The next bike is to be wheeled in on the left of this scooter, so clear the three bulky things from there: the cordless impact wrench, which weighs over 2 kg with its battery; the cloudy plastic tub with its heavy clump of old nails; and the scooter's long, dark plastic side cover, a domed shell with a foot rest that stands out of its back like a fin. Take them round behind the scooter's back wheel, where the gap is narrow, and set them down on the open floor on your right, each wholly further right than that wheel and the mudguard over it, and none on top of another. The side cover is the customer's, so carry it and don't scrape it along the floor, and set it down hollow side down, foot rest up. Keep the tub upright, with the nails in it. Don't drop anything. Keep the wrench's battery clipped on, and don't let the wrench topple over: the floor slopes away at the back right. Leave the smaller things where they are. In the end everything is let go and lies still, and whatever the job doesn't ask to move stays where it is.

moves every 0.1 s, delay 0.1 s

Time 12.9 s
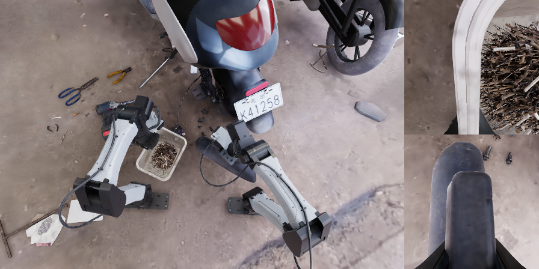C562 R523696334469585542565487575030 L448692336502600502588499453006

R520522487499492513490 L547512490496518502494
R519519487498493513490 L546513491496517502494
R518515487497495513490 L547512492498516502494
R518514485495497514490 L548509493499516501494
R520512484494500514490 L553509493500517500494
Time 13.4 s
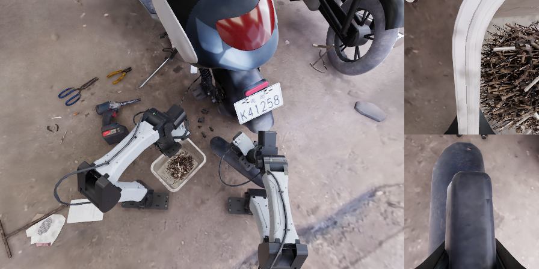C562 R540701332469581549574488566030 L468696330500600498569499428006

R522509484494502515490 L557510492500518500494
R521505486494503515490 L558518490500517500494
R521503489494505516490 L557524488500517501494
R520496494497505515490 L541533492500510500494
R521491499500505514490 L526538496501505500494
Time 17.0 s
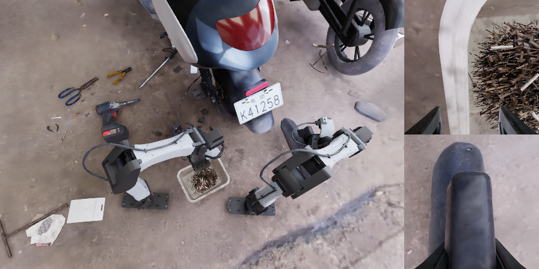C562 R617700350490580560599511502030 L493712324501600498547497412048

R572502532500521494490 L498445501
R573502533500521493490 L484445511500496504500
R574501533501521492490 L470454520498492508500
R574502534502521492490 L452478532495487511500
R573503535502521491490 L444497540494485512500
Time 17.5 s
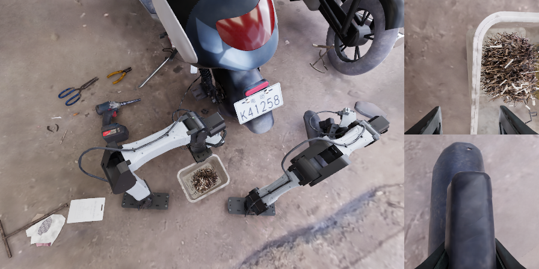C562 R642702361505579561597510479030 L492691331505600500554498416048

R573504536503521491490 L441514541494485513500
R573504537503522490490 L444519540495486511500
R573507536504523489490 L445518540497487509500
R573509535505523488490 L443519540498487508500
R561516528504520488490 L442521540498488508508
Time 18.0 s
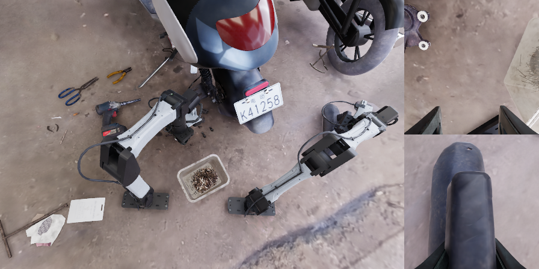C562 R666708374521577560590508458030 L470695348498600494575498434048

R550520521504517488490 L442521541499488507508
R534517512503512489490 L441521540500488507508
R526511508502508489490 L440519540501488506500
R520510505501507490490 L439516539502489506506
R518513504500506491490 L438515538502489505500
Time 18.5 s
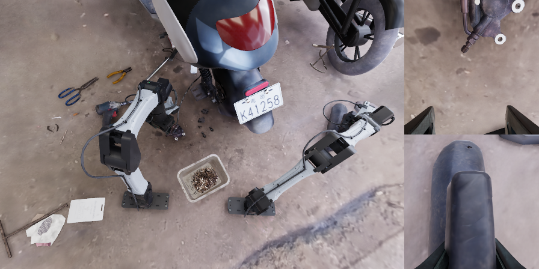C562 R675716379530574560586506449030 L448701363496600492588500453060

R514520501499505493490 L436516535503489505505
R510528498496505496490 L435517532503489505500
R509526497496505496490 L434517529503489505506
R508525496495505497490 L433516529503489505500
R509518498496505496540 L431517527504490505500
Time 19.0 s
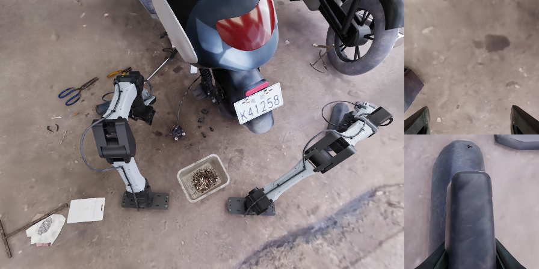C562 R676717380532572561586505449030 L424705376496600496596503473069

R510510499497505495540 L430517524504490505500
R510511499497505495538 L430518521504490505500
R510512498497504495507 L430519520504490505500
R506506493497504496500 L430520517504490505500
R502501487496504496500 L430522514504491504500
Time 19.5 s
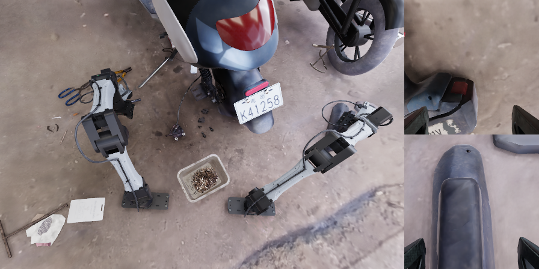C562 R677717380533571562586505449074 L398709385494600502599506491069

R497492479496504496500 L437522510504492504500
R495475474497504495500 L444521508504493504500
R497461475499504492500 L457519505502496504500
R500458475500504491500 L465518505502497503500
R501469476499503493500 L477515505
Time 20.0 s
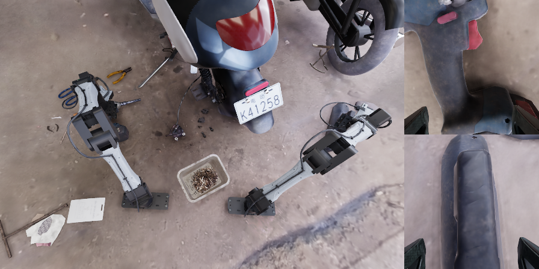C562 R671711374532573561585505448074 L379714387491599506600509503069

R501482478497503494500 L484513503
R502494484496503496500 L490511503
R502501487496503497500 L492510502
R504501490496503496500 L492510502
R505501491497503496500 L493511502
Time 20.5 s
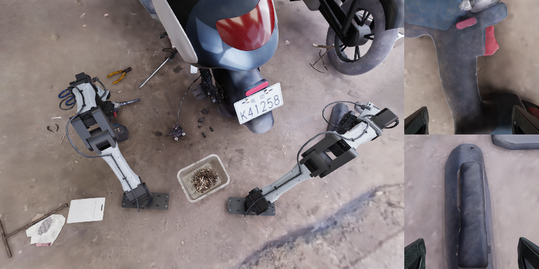C562 R670707371533572561585505448074 L377715388490599507599509504069

R505500491497503496500 L493510501
R505499491497503496500 L495506499
R507497492497503495500 L496502499
R508495494498503495500 L498499499
R507495496499502496500
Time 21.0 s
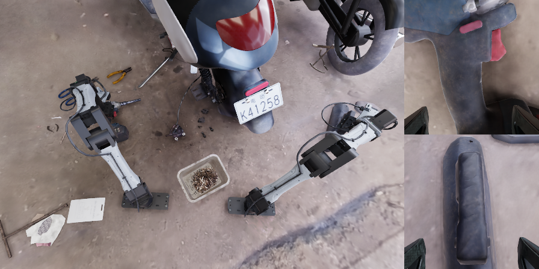C562 R670707370535573559585502447074 L376717388491599507600509503069

R505498498500502497500
R502501499
hold
hold
R500499502
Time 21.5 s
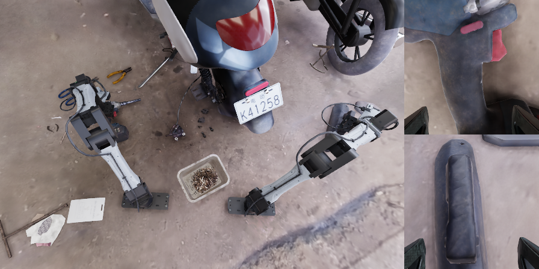C562 R671707369538572558584500446074 L376717388490599507600509503069

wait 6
R489497497498498501500
R478495492496496502500
R460493483493494503500
R446491477490492503500
R436492475489490504500
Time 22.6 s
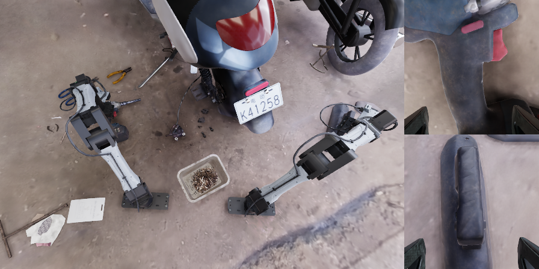C562 R663704364535575556585499447074 L376717388490599507599510503069

R432494476488488503500
R431500475487488504500
R431504473486488505500
R431506472486488505500
R431506471486488505500
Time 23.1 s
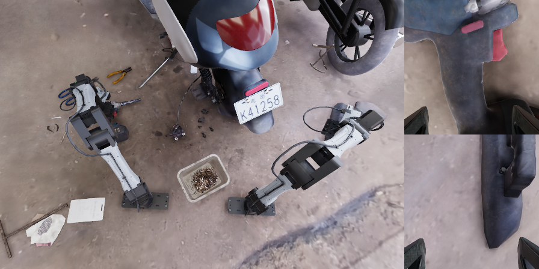C562 R637697356527581552591496459074 L376717388490599507599510503069

R430506470486488505500
R431506469486488505500
R431507468486488505495
R430509466486488505495
R430509465486488506493
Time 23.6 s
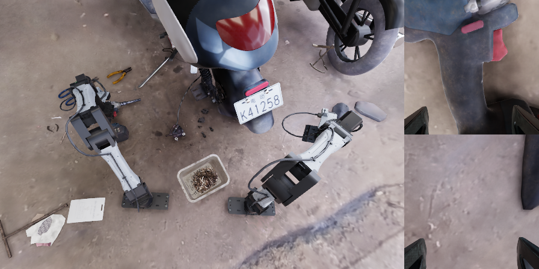C562 R611694347519587546596493473070 L376717388490599507599510503069

R431510464486488506495
R432510464486488506493
R432511462485487506500
R435512462485488507494
R438512461485488507500
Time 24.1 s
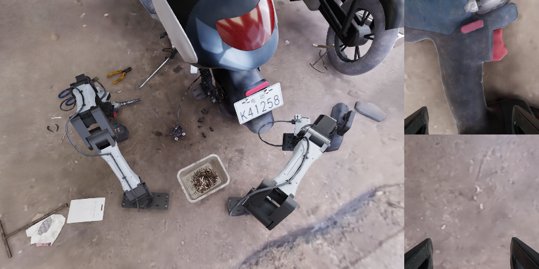C562 R585692338510590541599493490060 L376717388490599507599510503069

R443513462486490507494
R447513462486491507495
R452514464487492507493
R456515465487492507495
R457517467487492507495
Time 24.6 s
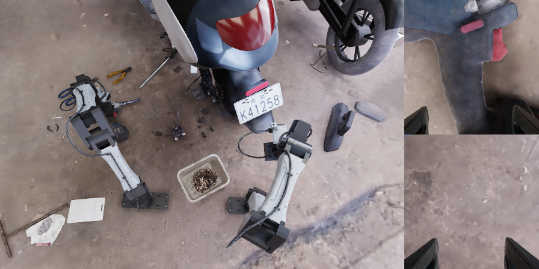C562 R565693329501593537600497507051 L376717388490599507599510503069

R457517468486491506500
R456518470486490506500
R457518470485490506500
R457518472485491506500
R457517474484491506500
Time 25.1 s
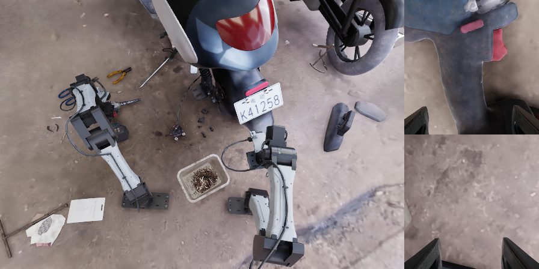C562 R546696321488595530596504527049 L376717388490599507599510503069

R458515480484491505500
R459513485485492505500
R460510491486493504500
R460506496487494504500
R465503500489495503500
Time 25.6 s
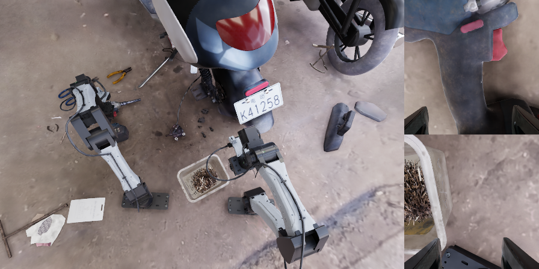C562 R528700317478597514589514543049 L376717388490599507599510503069

R469499502492496503500
R480497502495498503500
R489497500497500502500
R496498498497500501500
R497499497497500500500
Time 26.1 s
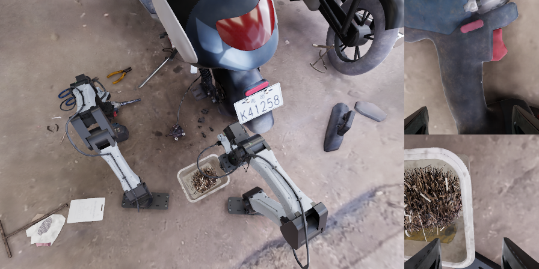C562 R521700319475597508588519544049 L376717388490599507599510503069

R498499497497499500500
R498499497497499500500
R499500497497499500500
R500501496497499499500
R501501496497499499500
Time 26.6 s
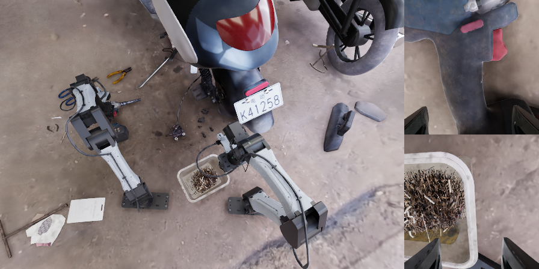C562 R521700319475596507587520544049 L376717388490599507599510503069

R501500497
hold
hold
hold
hold
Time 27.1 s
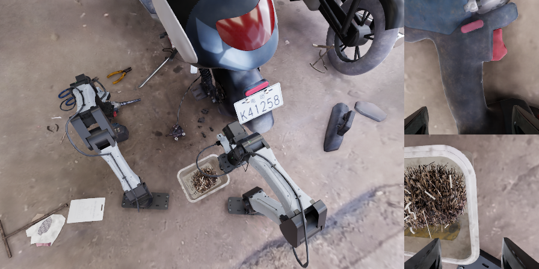C562 R521700318475597505587520544049 L376717388490599507599510503069

hold
L497508501
L495515503
R497509503 L493524504
R494517504 L491531505
R492527505500499500500 L491537505
R491534504 L491542504
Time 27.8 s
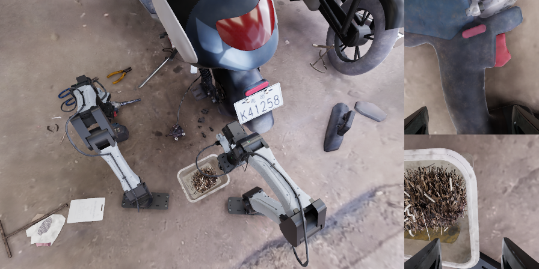C562 R520703319475597504587520546049 L375720389489599509599511503069

R490533505 L492545503
R489531506 L493546502497500498500
R490529506 L494536501
R491528506 L495528501
R494520505 L497521500
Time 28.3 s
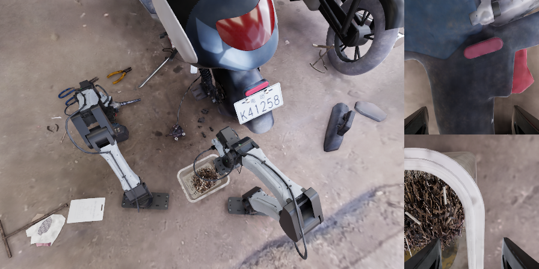C562 R517714319475597502586521547049 L373729390489599508599511503069

R497513505 L497520499
R499507504502502500460 L498520498497500498460
R501506501501501499460 L498520498497500498460
R502507499500501499471 L499517498498500498460
R501507498500501499492 L499517498498500498460
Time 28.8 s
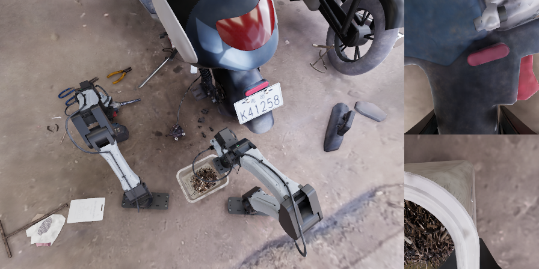C562 R516715321474597505586521547008 L373729390489599509599511504047

R501507498500501499493 L499516498498500499460
R501506499500501499493 L499516497498500499460
R502506499 L499516497
R499498501501501500493 L496506502500500501490
R497490503502501502493 L492496507503500503490
R497480503 L490487510505500504490
R498471502 L488478513507500505490
R498463501501501501493 L488471513508500506490
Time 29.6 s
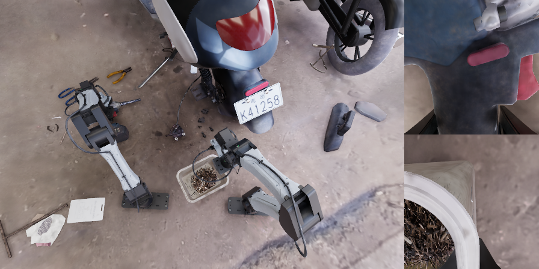C562 R516714321476597505586519546008 L373729390489599509599511504047

R497459501 L488465514508500506490
R495467500501500503493 L489460512508500506490
R494477499501500504493 L489455511507500505490
R492484499500500505493 L490455511508499505490
R491485500501500506493 L490452511508499505490
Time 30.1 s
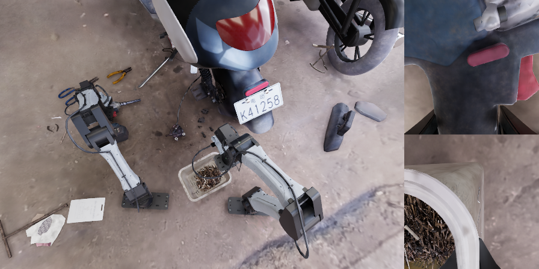C562 R518708320480598504587516546008 L372729390489599507599511502047

R490484503502500507493 L491449509508498505490
R489484504502500508493 L491447509508498505490
R489485504502500507493 L492446509508498505490
R490489502501500507493 L493443508508498505490
R492493499500500506493 L494441506507498504490
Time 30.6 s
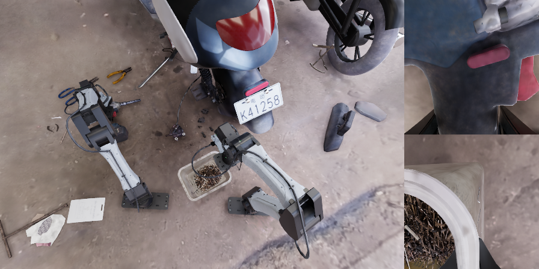C562 R517705321478597506587517546008 L372729390490599505599510502047

R495497498500500504493 L494440506507498504490
R497498499 L494440507509498504490
L495441508510498505490
L494441508511498505490
L494441509511499505490
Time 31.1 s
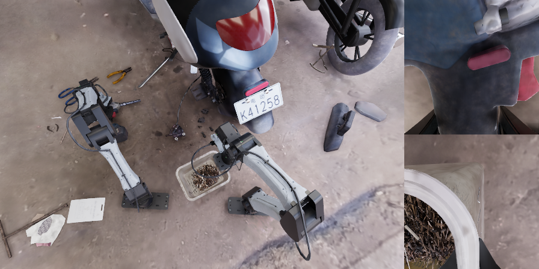C562 R516704321474597506586520546008 L372729389491600502600509502047

L494441509511499505490
L494442510511499506490
L493445515513499507490
L492448520515500508490
L492452521515500508490
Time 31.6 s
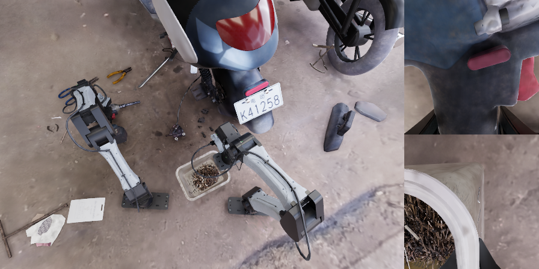C562 R516704321474596506586520546008 L373726386493600498600507503047

L494456519514500508490
L496460514512500506490
L497466510510500505490
L498474507507500504490
L499484506505500502490
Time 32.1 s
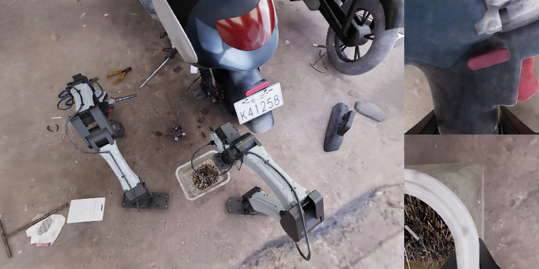C562 R515704321474596506586520546008 L371716390488599507599512504047

L498494504503500501490
L499502504
L499505503
L498505503
L498505502
L498505502
L498505502
L499505502
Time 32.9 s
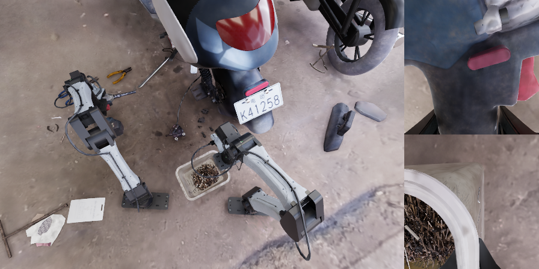C562 R515704321474596506586520546008 L371713390487599510599512504047

L499505502
L500505501
L500505500
L501505499
L501505499
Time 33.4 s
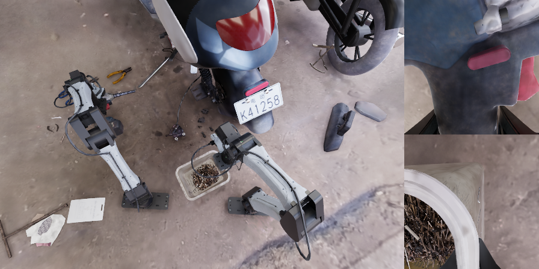C562 R515704321474596506586520546008 L370713391486598511599513505047

L501505499
R504499494497506503493 L508504495497501498490
R508497488495511506493 L516502491495503497490
R516497485495518507493 L529500485493505496490
R523497485494523506493 L541496479492507495490
R530499489494526504493 L549488476493508496490
R534501493495527502493 L551476475496509497490
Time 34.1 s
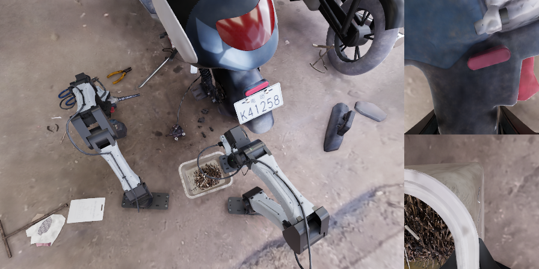C562 R522702317469594512593527527008 L379718388491599504600509499047

R537501497495527501493 L548468477498509499490
R538499499496526501493 L544466477500508500490
R539496502496523501493 L542472476499508500490
R539494502497518501493 L542481473496507499490
R537492504498510502493 L543490471494507498490
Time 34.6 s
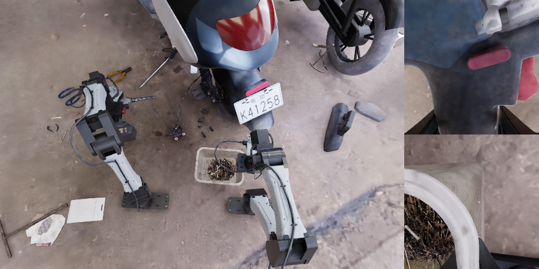C562 R540702318477595521595527486008 L395707383490599509599511488047

R535489506499504502493 L544495470493507498490
R534488509500497503493 L544496469493508498490
R533491510500492503493 L543494470493508499490
R533496507500490503493 L542494472494507499490
R533498503501488503493 L541495472494507500490
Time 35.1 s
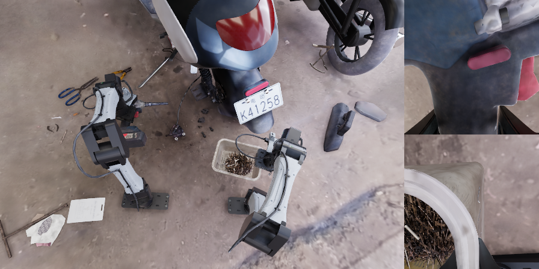C562 R558701321480596521593525475008 L412704376492599509597510476047

R533500498501489504493 L540498471493506500490
R533501495502491504493 L540502470492506500490
R532502490501494505493 L539505469491506501490
R530503486500497505493 L538506469491506502490
R528500482500502506493 L537507470491506502490
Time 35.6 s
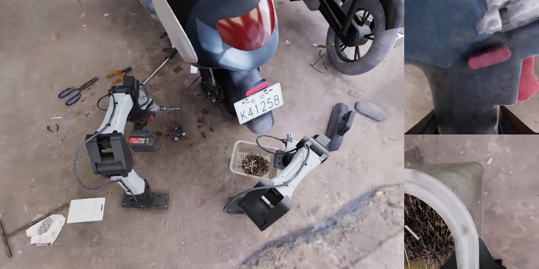C562 R576704320482596523594524476008 L430702369494599511593509465047

R526499479500505506493 L535508470491505503490
R525497476500509507493 L533509471492505504490
R523496475499511508493 L532510471492505505490
R524496480499514509493 L531511471492505506490
R525497486500516509493 L530511472492505506490
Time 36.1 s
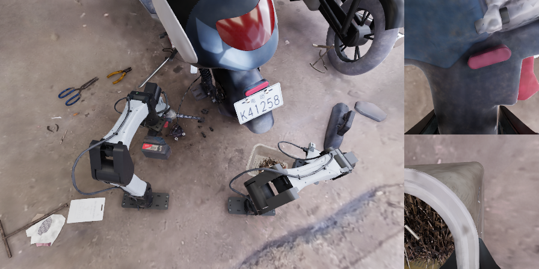C562 R593704311488596527589522460008 L448702362496599511588509454047

R523497502500518509493 L529512473492505506490
R520497516500520509493 L527512473493504507490
R516497529501521510493 L526513473493504508490
R512497536501520510493 L525513473494504508490
R509498539501519510493 L524513474495505509490
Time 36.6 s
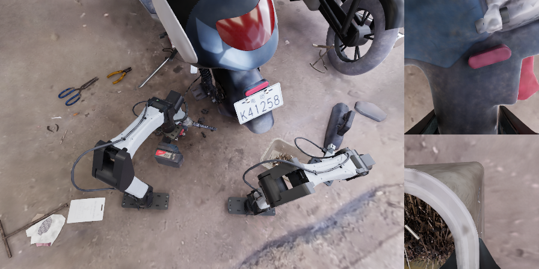C562 R606704316495595529579522443008 L465704354497599511583509444047

R508498540501519509493 L523514475495505509490
R507496542501518508493 L523515476496505509490
R507495542501517507493 L522517478497504510490
R506493543501515506493 L523519479497504510490
R505493543500515506493 L523522481497505511490
